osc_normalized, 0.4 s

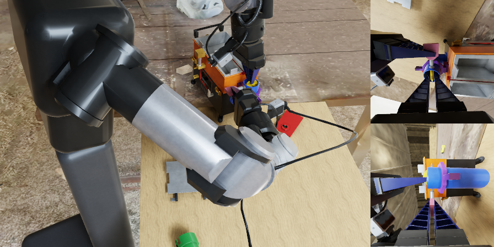R 396 -61 180, 31 94 -9, 0 -10 -100, 10. L 451 -61 197, 6 -12 -99, 6 99 -11, 14. Camera -108 -718 895, 32 61 -73, 89 -46 0

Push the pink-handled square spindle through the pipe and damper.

[0.002, -0.001, -0.001, -0.006, 0.000, -0.007, 0.45, 0.000, 0.000, 0.000, 0.000, 0.000, 0.000, 0.72]
